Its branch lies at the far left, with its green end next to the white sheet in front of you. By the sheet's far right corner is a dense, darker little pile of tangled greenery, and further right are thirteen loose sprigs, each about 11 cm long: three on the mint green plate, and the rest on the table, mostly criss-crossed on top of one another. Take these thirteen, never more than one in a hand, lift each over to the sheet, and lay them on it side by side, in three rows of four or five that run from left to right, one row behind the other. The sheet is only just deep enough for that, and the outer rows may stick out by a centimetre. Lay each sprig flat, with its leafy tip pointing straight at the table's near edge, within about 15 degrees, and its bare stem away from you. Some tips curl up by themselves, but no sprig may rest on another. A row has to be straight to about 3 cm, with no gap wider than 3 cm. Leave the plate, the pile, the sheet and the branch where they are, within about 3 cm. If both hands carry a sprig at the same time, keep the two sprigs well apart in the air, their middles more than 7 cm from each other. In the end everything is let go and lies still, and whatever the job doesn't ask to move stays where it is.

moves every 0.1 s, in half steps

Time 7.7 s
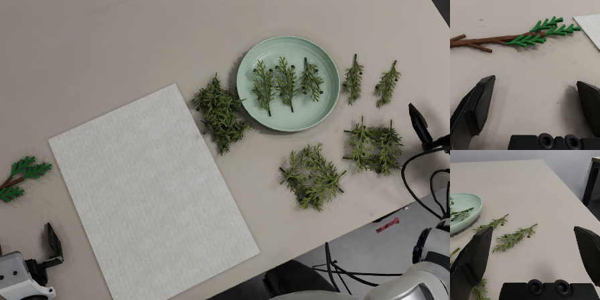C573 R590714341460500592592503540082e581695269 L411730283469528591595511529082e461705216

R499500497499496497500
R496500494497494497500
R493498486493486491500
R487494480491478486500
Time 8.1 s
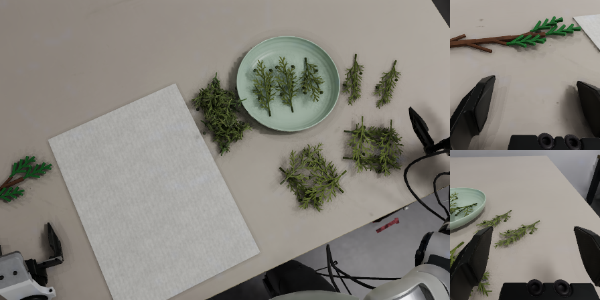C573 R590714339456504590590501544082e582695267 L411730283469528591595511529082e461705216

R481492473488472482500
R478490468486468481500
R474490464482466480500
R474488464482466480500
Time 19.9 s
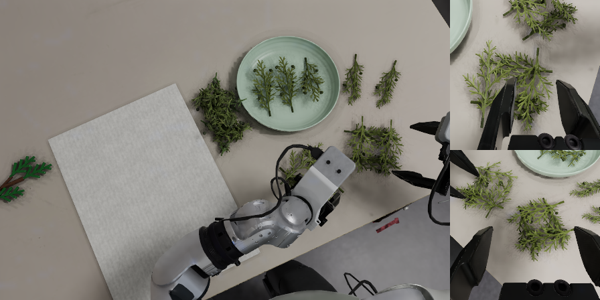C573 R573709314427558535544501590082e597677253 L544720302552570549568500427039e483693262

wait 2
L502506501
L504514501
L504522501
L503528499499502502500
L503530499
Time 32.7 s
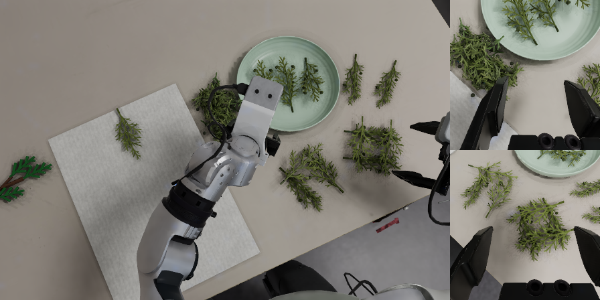C573 R573709314427558535544501590082e597677253 L516713324524581554589503455056e480680268

L565520468490526503500
L560522468490524503500
L549518474490520503500
L541516478492516503500
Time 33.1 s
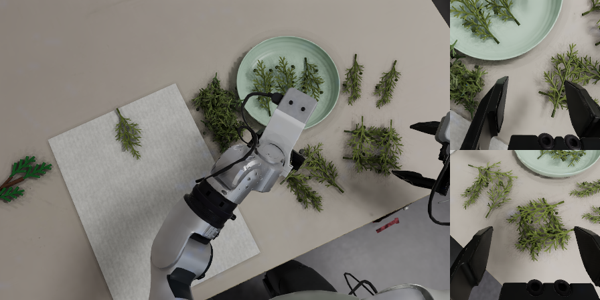C573 R573709314427558535544501590082e597677253 L526715319530584546582502442056e484679269

L533516481493512501500
L533514481494512500500
L525510486496508500500
L519508490498506499500
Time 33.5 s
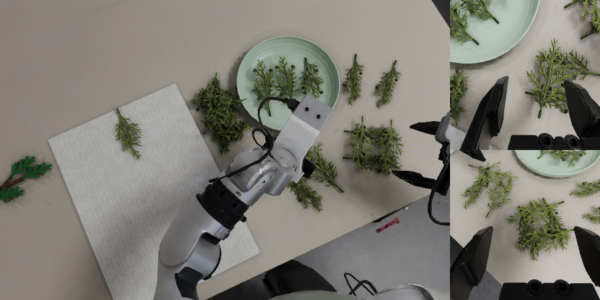C573 R573709314427558535544501590082e597677253 L531717316532585542578502437056e487678269

L516506491496504499500
L516506491496506499500e503490503
L515506489496506499500
L516508487494504498500
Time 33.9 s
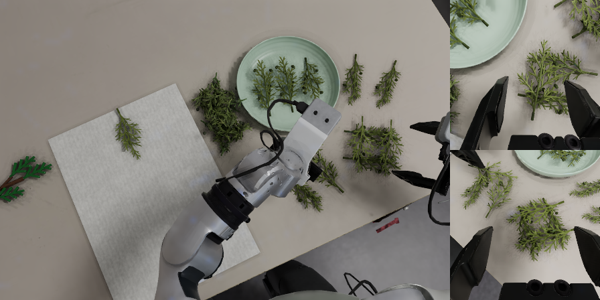C573 R573709314427558535544501590082e597677253 L534718314533586540575502434056e488677269

L513508490496502499500
L512506492496502499500
L510504496
L505502498
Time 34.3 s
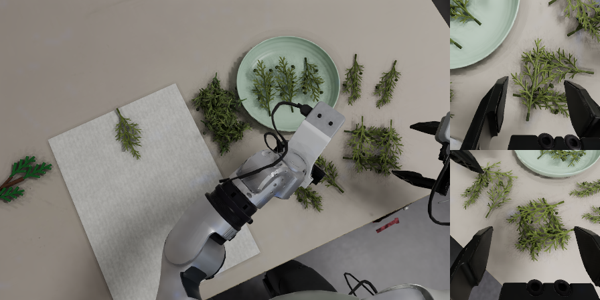C573 R573709314427558535544501590082e597677253 L535719313533586538574501433056e489677269

hold
hold
hold
R499502502501496498460 L503508499
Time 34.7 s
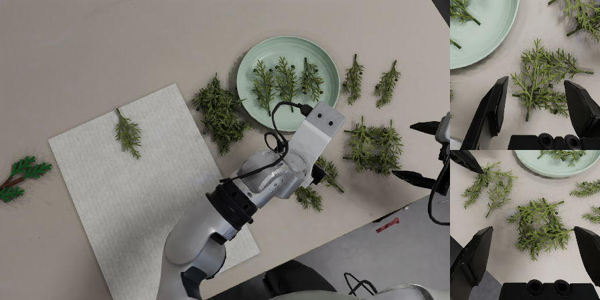C573 R573709314427558535544501590075e597677253 L535719313534586538574501433056e489677269

R499502502502492494460 L503518497
R497506503505486487471 L503526497
R497510503508482480490 L501532496
R497512503512476475500 L501532498
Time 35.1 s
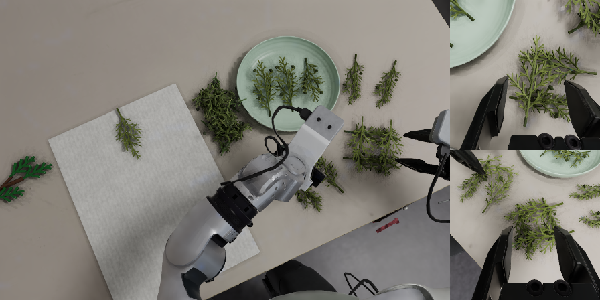C573 R572709315429562532536494593040e597676255 L536723313534586538574500433056e489679269

R497512503514472471500 L501532498
R497512503514468471500 L500528500
R497512503514468469500 L502526501
R499516504514468471500e499482519 L500520500
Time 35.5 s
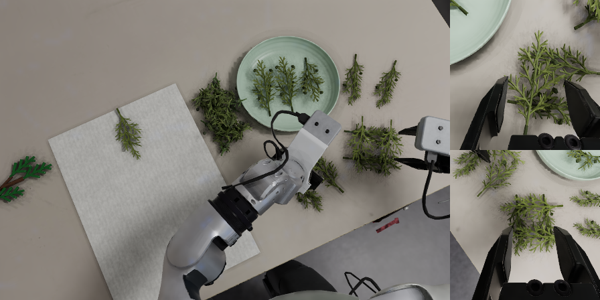C573 R571711316435572526516480597040e596675258 L536727313534586538574500433056e489681268

R499516502514468471500e499480519 L500516500
R499514504516470472500 L501508498500502500460
R499514504516470472500 L500506500500502500460
R498510506516468472500 L501492498498500499460
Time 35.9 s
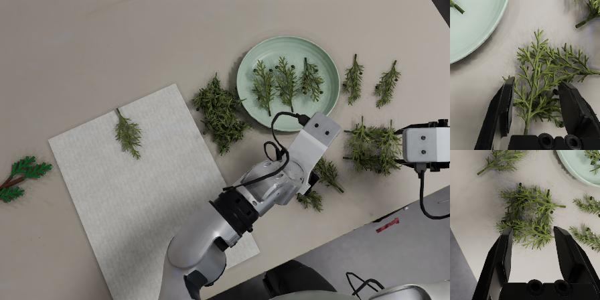C573 R571713316444580521494470595040e596672261 L536729313534586538574500432042e490681268

R498510506514466471500 L498478499498500499460
R502510505514468471500 L499464497498500499460
R506512502512468470500 L503454497499500497460
R506512502513466473500 L499456497498502499490
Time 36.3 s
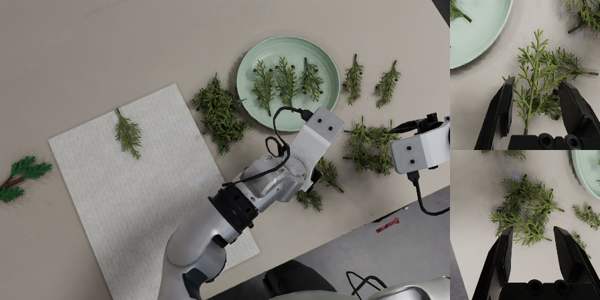C573 R571714317454587518470465589040e595671264 L536722313534586538573501432042e489679269

R504510506513466473500 L496462499501504498490
R505510504513466473500 L491480496503512499490
R506512502511466472500e494488515 L487492495503520499490
R507510505511466472500e494488515 L479502494504528501490
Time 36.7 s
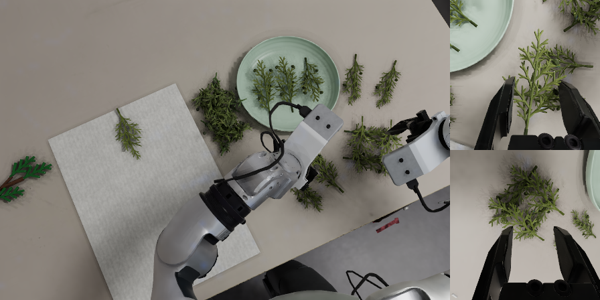C573 R571715318464592517447465577040e594671267 L534719313538585536568501426042e486676270

R506508507511466472500 L477506493504532501490
R506512502510466474500 L477506489504536501490
R507510503511466472500 L477506489504538501490
R505510504510464474500 L468504487506540502490
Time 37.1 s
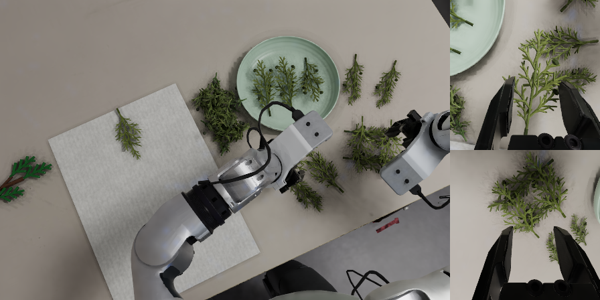C573 R572716319476595518427470562040e593670269 L529720311544585529551503414042e478674269

R502508505508462473500 L470502484506542500490
R504510506508462475500 L462500481506544500490
R507512503506464474500 L461500478504544501490
R507512503506464474500 L461500474504546501490
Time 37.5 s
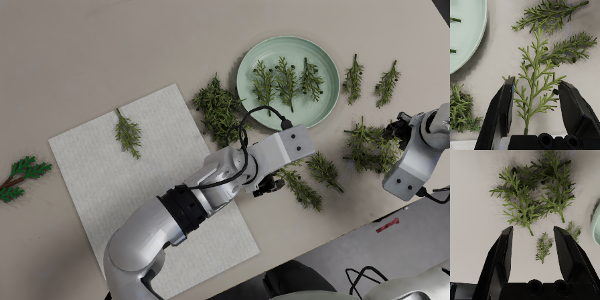C573 R573717320486597518412479542040e591670272 L522720307549585518527505404042e470671267

R505512504506464474500 L459500473504546501490
R505510504503466475500 L456500470504548501490
R503510503503468477500 L452498470505546504490
R504508501501474481500 L451498467505546504490
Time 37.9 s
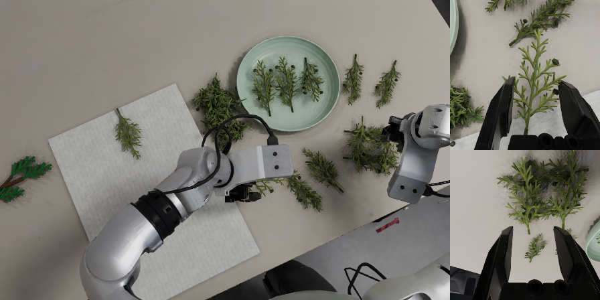C573 R574719321496598519403491523040e590671274 L514721301551586505500506400042e464669264

R504508501500478485500 L449498467504544506490
R501504503501480487500 L448498462503546503490
R501504503500484489500 L445500461502546505490
R501504503501490492500 L443500458503546503490
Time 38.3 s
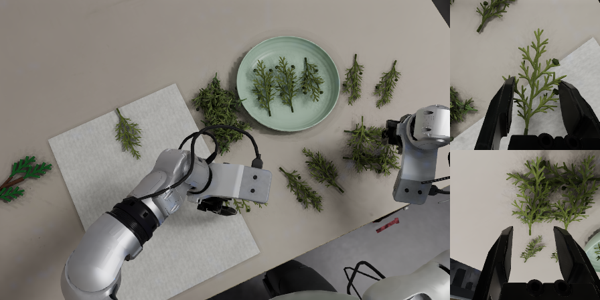C573 R574719321501598519401498513040e589671275 L506721295549587494475507403042e459668261

R499502504501492496500 L440502457502544505490
L438502456500544504490
R497500503 L439502454500544504490e475510475
R495500502 L436502451501544503490e476508473
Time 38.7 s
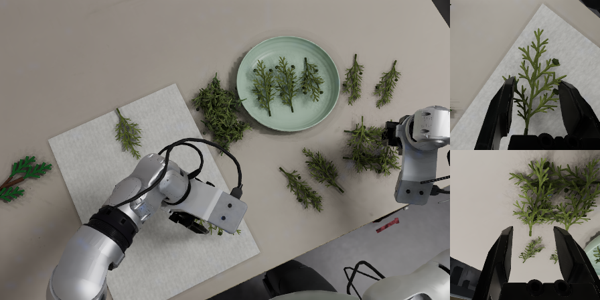C573 R575720321502598519401500510040e589672275 L494722285541589479446505416042e454668256

R495498502 L432500454501542503490
R494498504 L437498453501544503490
R497498503 L436504451499542504490
R497498503 L455504467499526502490
